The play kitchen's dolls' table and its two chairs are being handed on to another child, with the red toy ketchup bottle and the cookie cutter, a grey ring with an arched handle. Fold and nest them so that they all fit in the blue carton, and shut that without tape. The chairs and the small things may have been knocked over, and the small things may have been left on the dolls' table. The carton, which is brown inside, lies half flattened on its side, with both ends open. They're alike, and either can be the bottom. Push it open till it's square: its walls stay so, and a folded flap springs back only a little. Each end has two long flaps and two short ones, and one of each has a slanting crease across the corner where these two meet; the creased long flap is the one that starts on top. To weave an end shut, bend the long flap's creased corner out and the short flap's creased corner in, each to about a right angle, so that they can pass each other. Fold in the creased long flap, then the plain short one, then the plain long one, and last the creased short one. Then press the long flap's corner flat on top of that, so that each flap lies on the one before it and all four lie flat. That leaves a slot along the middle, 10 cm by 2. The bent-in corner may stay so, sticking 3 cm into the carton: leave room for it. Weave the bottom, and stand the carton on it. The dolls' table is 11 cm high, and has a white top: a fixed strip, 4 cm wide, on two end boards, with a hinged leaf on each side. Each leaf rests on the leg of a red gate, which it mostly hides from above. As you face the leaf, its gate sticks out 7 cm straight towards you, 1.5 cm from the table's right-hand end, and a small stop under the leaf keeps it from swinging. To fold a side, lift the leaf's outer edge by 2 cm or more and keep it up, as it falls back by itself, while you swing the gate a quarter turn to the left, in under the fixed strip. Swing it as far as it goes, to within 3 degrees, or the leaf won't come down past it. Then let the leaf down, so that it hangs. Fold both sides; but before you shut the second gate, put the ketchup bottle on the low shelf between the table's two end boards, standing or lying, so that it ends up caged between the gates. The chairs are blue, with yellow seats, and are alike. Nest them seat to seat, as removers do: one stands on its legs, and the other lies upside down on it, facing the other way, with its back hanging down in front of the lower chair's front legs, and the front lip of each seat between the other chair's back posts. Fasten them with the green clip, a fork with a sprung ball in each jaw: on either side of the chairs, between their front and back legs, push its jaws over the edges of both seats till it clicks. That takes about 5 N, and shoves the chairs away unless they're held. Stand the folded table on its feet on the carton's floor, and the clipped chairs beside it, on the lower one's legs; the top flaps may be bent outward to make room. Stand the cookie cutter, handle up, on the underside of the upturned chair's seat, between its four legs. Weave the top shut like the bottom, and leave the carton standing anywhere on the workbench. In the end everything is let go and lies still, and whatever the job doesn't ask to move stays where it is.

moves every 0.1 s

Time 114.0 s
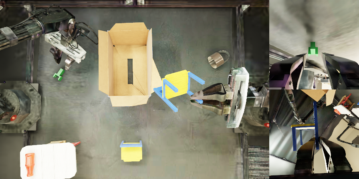C584 R533629257402517503508559420007 L428701294469583453417500555031

R485500473493493499494
R481500463490490499494
R487500475493493499494
R487499476493495499494
